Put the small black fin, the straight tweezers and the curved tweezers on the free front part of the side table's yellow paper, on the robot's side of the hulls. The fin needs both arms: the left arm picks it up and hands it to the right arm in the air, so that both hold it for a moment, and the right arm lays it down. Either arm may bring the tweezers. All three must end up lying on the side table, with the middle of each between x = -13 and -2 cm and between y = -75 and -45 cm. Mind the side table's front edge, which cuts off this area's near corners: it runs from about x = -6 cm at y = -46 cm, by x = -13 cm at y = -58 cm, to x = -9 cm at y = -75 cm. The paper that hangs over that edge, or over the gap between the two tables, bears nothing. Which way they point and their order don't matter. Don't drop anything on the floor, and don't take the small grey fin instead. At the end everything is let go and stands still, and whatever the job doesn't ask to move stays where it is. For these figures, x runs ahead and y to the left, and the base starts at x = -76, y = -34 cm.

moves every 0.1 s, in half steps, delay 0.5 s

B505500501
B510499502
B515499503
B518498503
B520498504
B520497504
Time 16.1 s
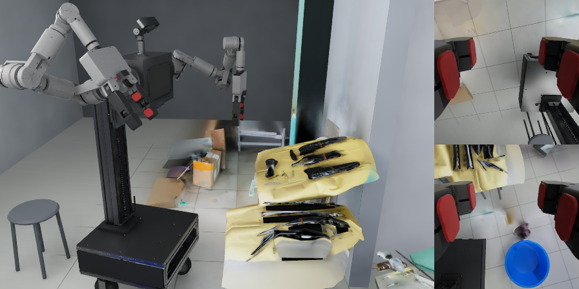C520 R437598581555582483469502405106e347556561 L534662794498600499469499405106e516599839 E500552

B520497504
B520497504
B520497504
B520497504
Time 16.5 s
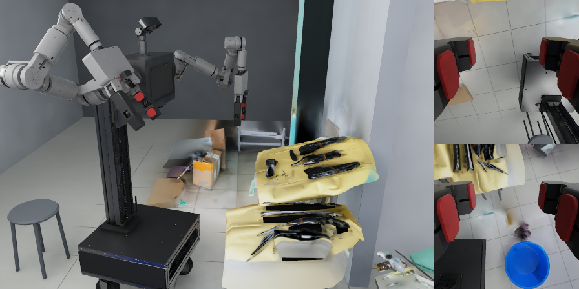C520 R440598580555582484469502405106e350556560 L536662794498600499470499405106e518599838 E500552

B520496504
B520496504
B520496504
B520497504
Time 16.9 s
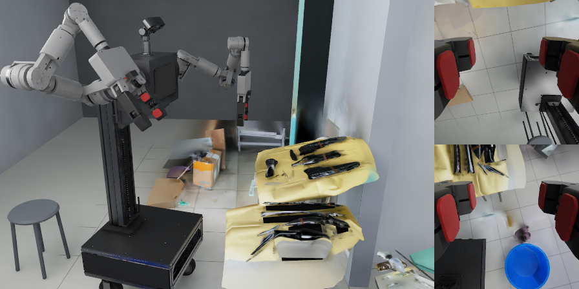C520 R446598579555582484470502405106e356556557 L541662793498600499470499405106e522599837 E500552

B520497504
B520497504
B520496504
B520496504
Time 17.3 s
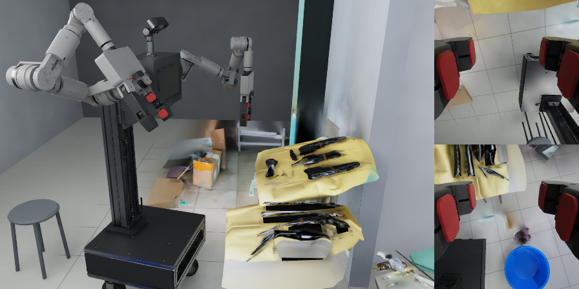C520 R452598577556582484471502404106e362556555 L545662792498600499471499404106e526599836 E500552

B520496504
B520497504
B520497504
B520497504
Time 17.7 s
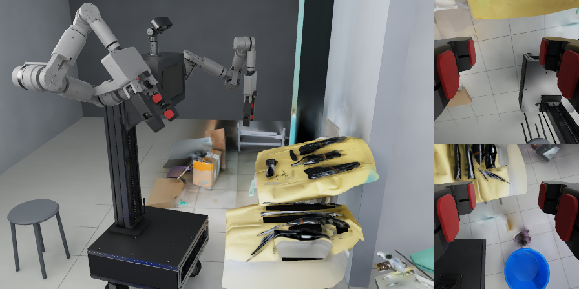C520 R457598576556582485471502404106e368556553 L549662791498600499472499404106e530599835 E500552

B519497504
B519496504
B519496504
B520496504
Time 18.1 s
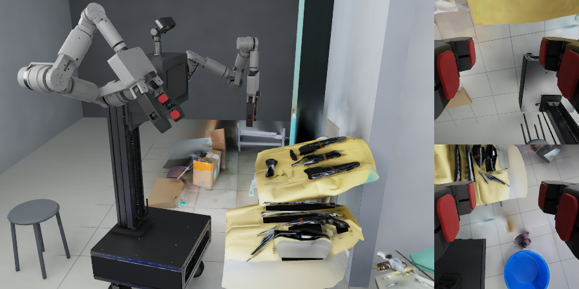C520 R463598574556582485472502404106e374556551 L553662791498600499472499404106e534599834 E500552

B520497504
B520497504
B520497504
B520497504
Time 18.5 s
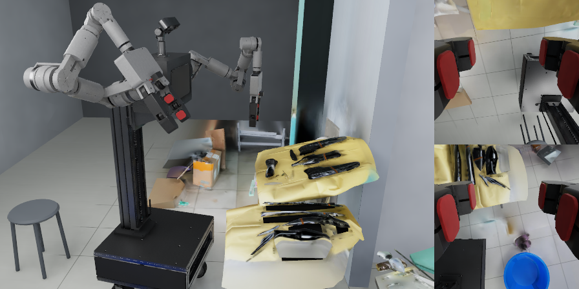C520 R469598573556582485473502404106e379556549 L557662790498600499473499404106e538599833 E500552

B520496504
B520496504
B520496504
B520496504
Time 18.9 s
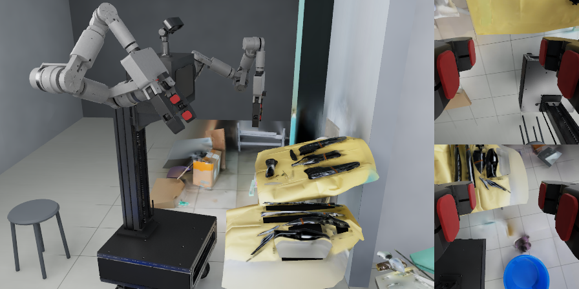C520 R474598571556582486474502404106e385556547 L562662789498600499474499404106e542599832 E500552

B520497504
B520497504
B520497504
B520497504
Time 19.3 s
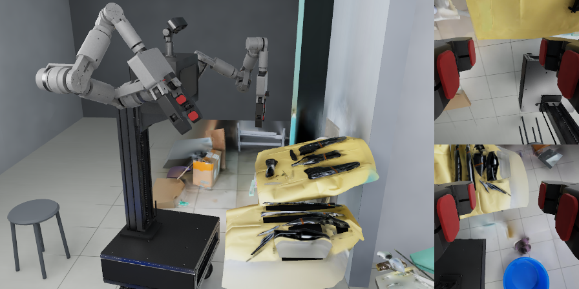C520 R480598570556582486474502403106e391556545 L566662788498600499474499403106e546599832 E500552

B520496504
B520496504
B519496504
B519497504
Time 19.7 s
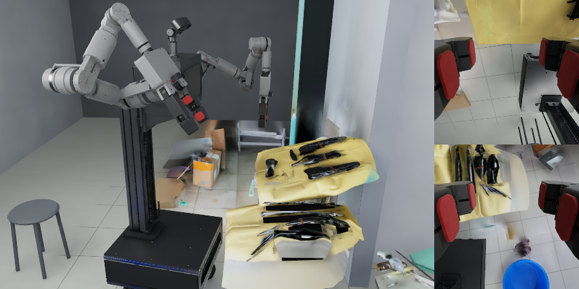C520 R486598568556582487475502403106e397556543 L570662787498600499475499403106e550599831 E500552

B519497504
B520497504
B520497504
B520496504
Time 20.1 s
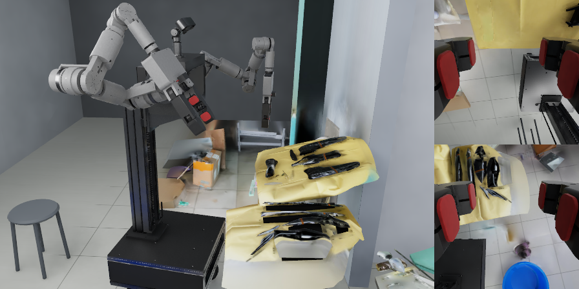C520 R492598567556582487476502403106e403556541 L574662787498600499476499403106e554599830 E500552

B520496504
B520496504
B520496504
B520497504
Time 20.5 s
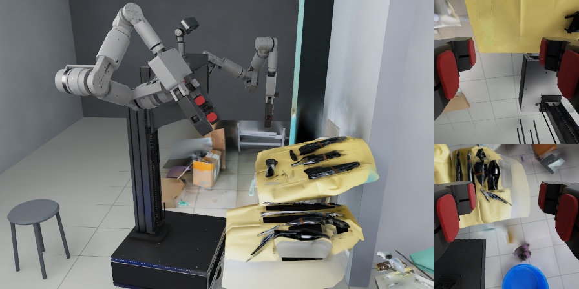C520 R497598566556582487476502403106e409556539 L578662786498600499476499403106e557599829 E500552

B520497504
B520497504
B520497504
B520497504
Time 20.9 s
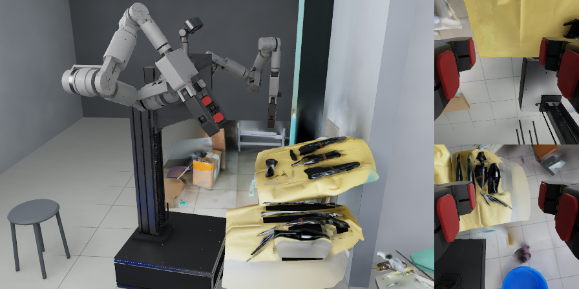C520 R503598565556582488477502403106e415556537 L583662785498600499477499403106e561599828 E500552

B520497504
B519497504
B519497504
B519496504
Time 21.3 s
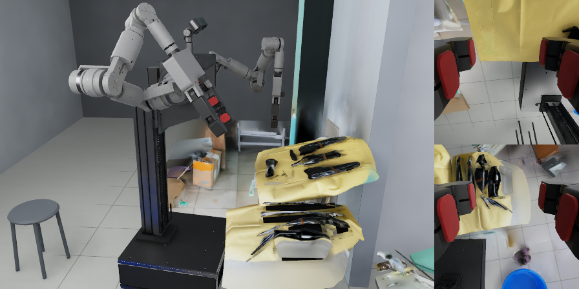C520 R509598564557582488478502403106e421556535 L587662785498600499478499403106e565599827 E500552

B520496504
B520496504
B520497504
B520497504
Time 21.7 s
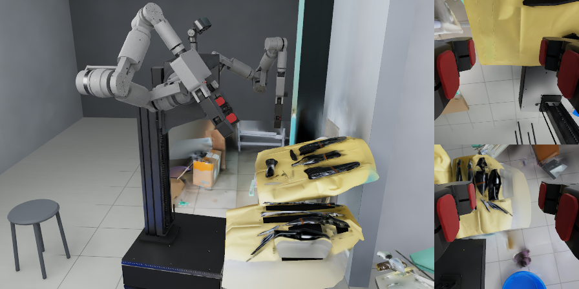C520 R515598562557582489478502402106e427556534 L591662784498600499478499402106e569599827 E500552

B520497504
B520497504
B520497504
B520497504
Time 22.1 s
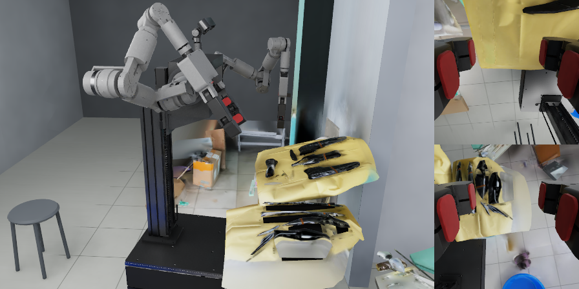C520 R521598561557582489479502402106e433556532 L595662784498600499479499402106e573599826 E500552

B520497504
B520497504
B520497504
B519497504
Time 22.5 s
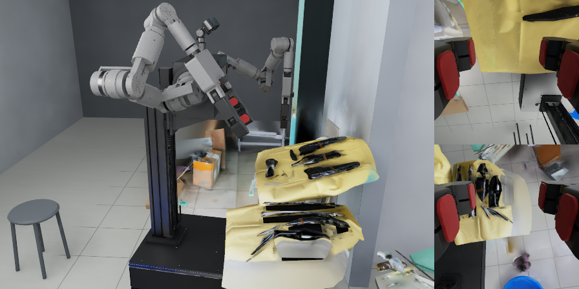C520 R527598560557582490480502402106e439556530 L600662783498600499480499402106e577599825 E500552

B519497504
B519497504
B515498503
B510498502
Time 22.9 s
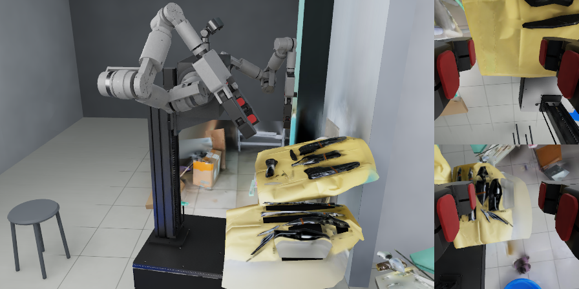C520 R532598559557582490480502402106e445556528 L604662782498600499481499402106e581599824 E500552

B506499501
hold
hold
hold
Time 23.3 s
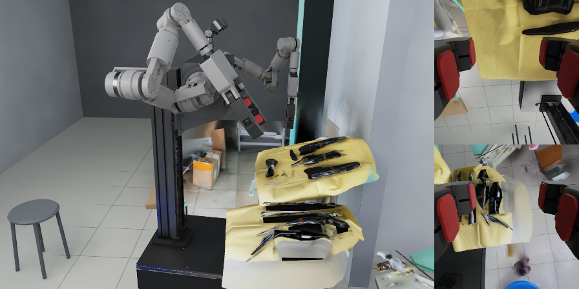C520 R538598558557582490481502402106e451556527 L608662782498600499481499402106e585599824 E500552

hold
R513518552520510511500 L491494494487518508500
R527538605540520519500 L483490487473534517500
R530546621547526526500 L481488485467538518500e477478553
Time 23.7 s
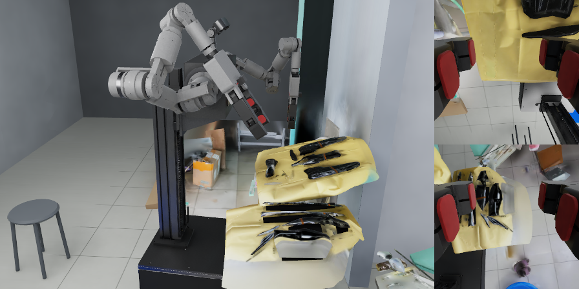C520 R540598558557582490481502402106e453555526 L610662782498600499481499402106e586599824 E500552

R529546619548528530500 L481490485467538518500e480474548
R529548619546532532500 L481490487464534515500
R529550619545534537500 L483490485461534511500
R531552618546538543500 L483492485459532507500
R531552616547542545500e578450525 L481496485458530505500e482502524
R531554616544546551500e592458526 L483498487456528504500e484502523
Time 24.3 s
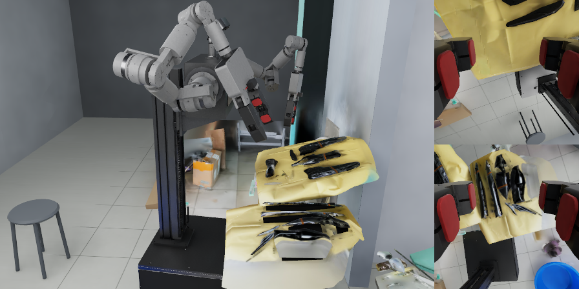C520 R545605578544590507465525410106e458545529 L606660779485597482460477411106e583597830 E500552

R531556616542548555500 L485496486454526502500
R530556610541550560500 L485498484452522494500
R527556607538552564500 L485502486452518490500
R526556601534552567500 L483504487451514488500
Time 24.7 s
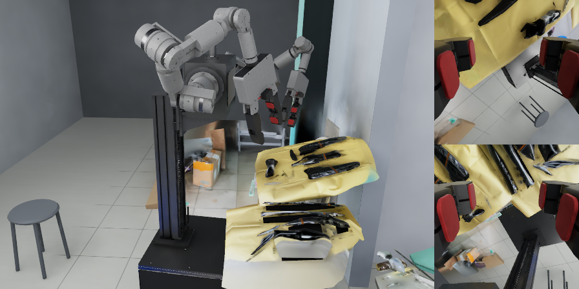C520 R552615604523592531433538436106e472534534 L602658776470587460442450435106e580598835 E500552

R525554595530550568500 L486504488451512486500
R526552587527550570500 L488508488452508482500e473530517
R523550583525548573500 L490510488453502478500
R520550578523546573500 L492512487455496474500
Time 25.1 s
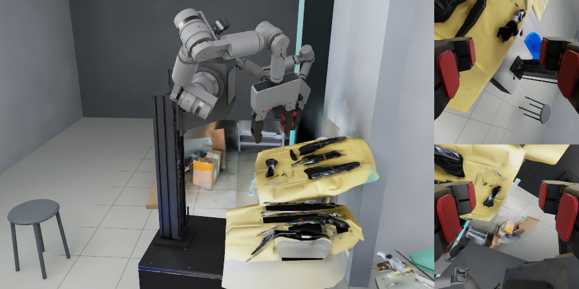C520 R559627629501584555404517476106e495531538 L599658772462569439432434468106e577600838 E500552

R521548573522546575500 L492514489458494471500
R520548568518544578500 L492518489462490468500
R519548564516542578500 L492520489463486466500
R517546562516542578500 L492524491471482463500
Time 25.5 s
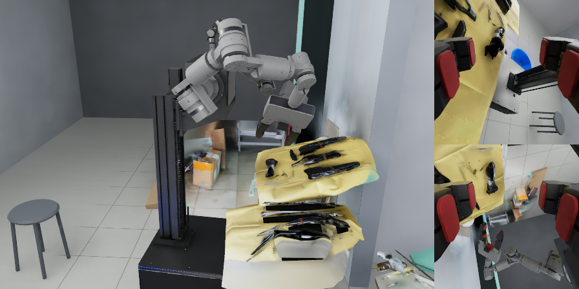C520 R566637648487566574406467513106e518540542 L596659770464548420422438498106e571608841 E500552

R518544556514540579500 L497526492477478459500
R517544550512538581500 L497526492480476457500
R517544548512538581500 L497528492482476458500
R516542544510536581500 L499532494490474457500
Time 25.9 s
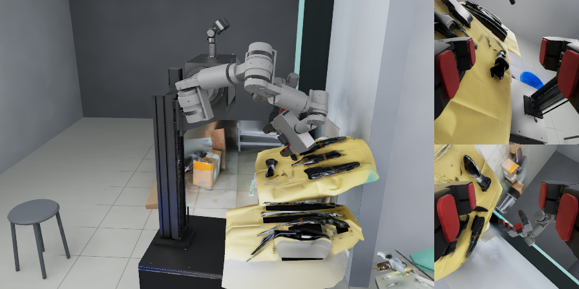C520 R571648663484545588448420531106e535558545 L595662767478527406409459510106e558621844 E500552

R517542540511534583500 L501534494498472456500
R516542536511534583500 L503534495501476461500
R516542532509534584500 L503536495502478467500
R515540528509532584500 L505536495504484477500
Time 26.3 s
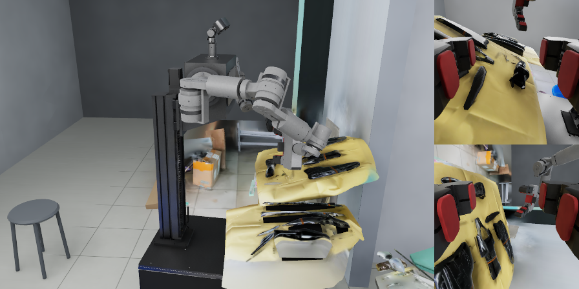C520 R575657675490527596512405528106e542576549 L595667766500514401400491499106e537636842 E500552

R514540524509532584500 L508538497503490485500
R519552525505520550500 L510538496503494491500
R523564524503506516500 L510536498
R517564517 L510534498
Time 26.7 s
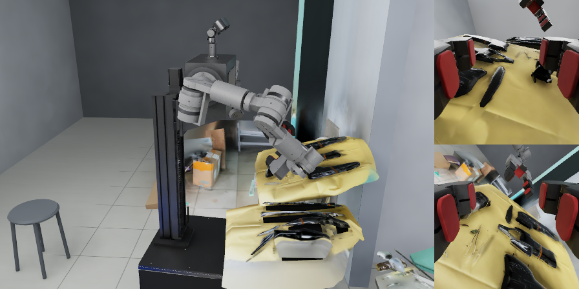C520 R579667683503517598571431510106e544590552 L595674765522508403405522480106e519646834 E500552

R514560512 L510534498
R507532507 L506520499
R497506505 L502504500
hold
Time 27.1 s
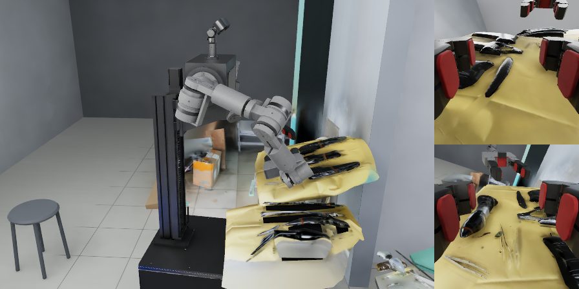C520 R583677688513516598595470493106e544599555 L597682764530507405409532474106e515649829 E500552

hold
hold
hold
R505524495500508500460
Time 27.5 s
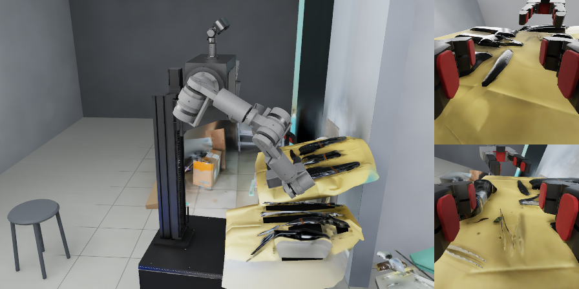C520 R586688690513516598595471492106e544610562 L598688763530507405409532474106e519649830 E500552

R512550490502514502460
R510548490502508502496
R506532497500502500505
R502520502500500500510
R502518502
R500514502500498500505
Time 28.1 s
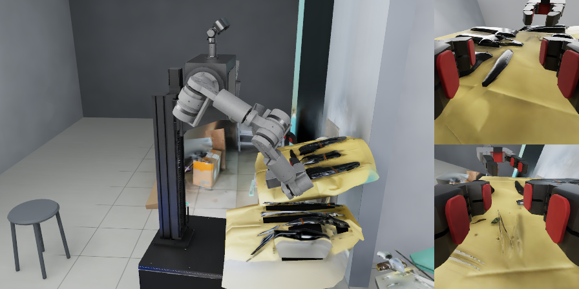C520 R587690690516515598595471489058e543612562 L598688763530507405409532474106e519649830 E500552

R502510502500498500513
R502506502500500500460
R500504500500500500460
R500502500500500500496
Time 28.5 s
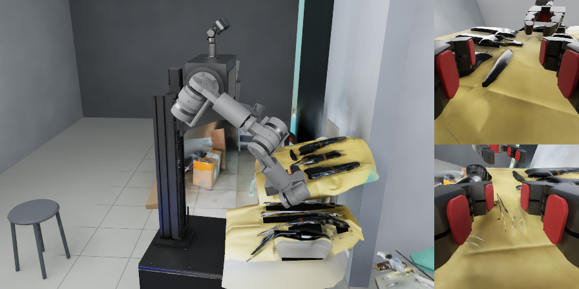C520 R589697688519515597595471486050e541619565 L598687763530507405409532474106e519649830 E500552

R500502500500500500491
hold
R500502500
hold
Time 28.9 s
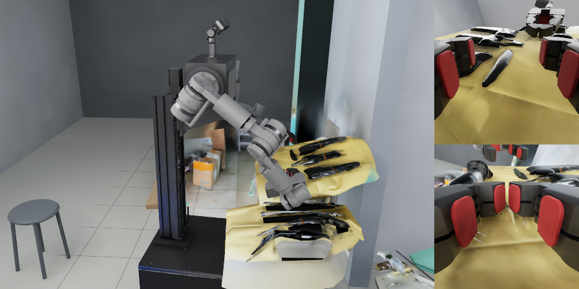C520 R589699689518515597595472487013e540621567 L598687763530507405409532474106e519649830 E500552

R500502500
hold
hold
R498492500
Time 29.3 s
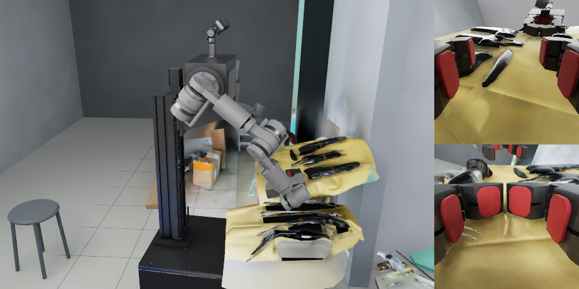C520 R589700688519515597595472486002e540621568 L598687763530507405409532474106e519649830 E500552

R494484501
R492474499
R492466499
R490456500
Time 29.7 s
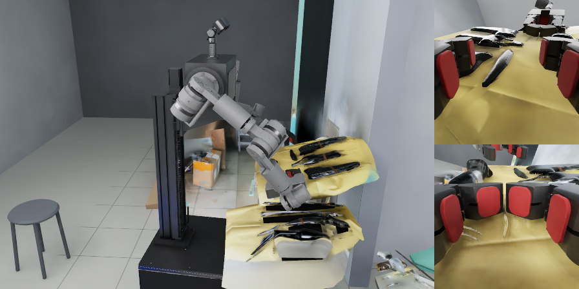C520 R589700689518515597595472486002e540621568 L598687763530507405409532474106e519649830 E500552

R489450498
R495470497
R502492498
hold
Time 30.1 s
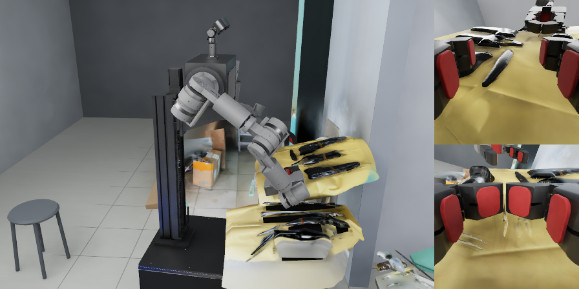C520 R587696689518515597595472487002e541618564 L598687763530507405409532474106e519649830 E500552

hold
hold
R468508457505514503499
R438518414509528506499
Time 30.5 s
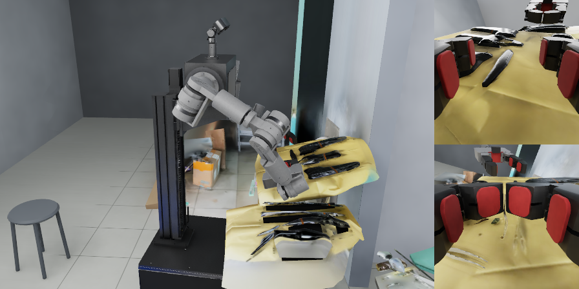C520 R586688689518514597595472487002e541611558 L598687763530507405409532474106e519649830 E500552

R429524395508534509499
R431522394508536509499
R431522394510534508499
R429522395510534510499
R427522397510534510499
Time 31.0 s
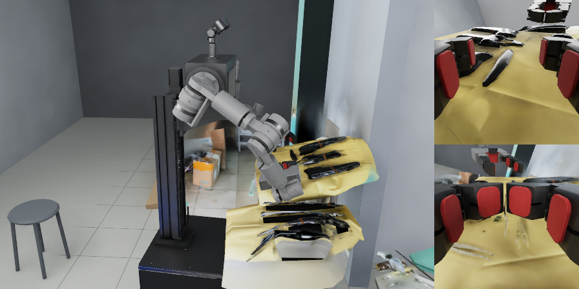C520 R581689684524512596594473480002e536613552 L598687764530507405409532474106e518649830 E500552

R429522397510534508499
R427520399510534508499
R427520399510534508499
R428532403510532508499
